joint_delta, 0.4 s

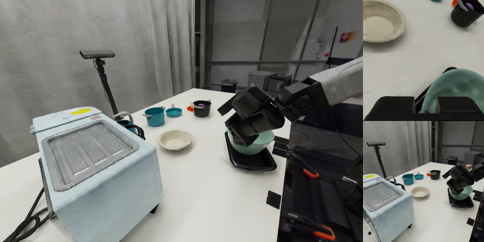R joints 11 81 48 -19 33 11, 329 -23 80, 61 -43 -66, -32 -90 30, 3. Camera 265 423 388, 50 -73 -46, -84 -54 -5

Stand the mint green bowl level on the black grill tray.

R499517493504502499497
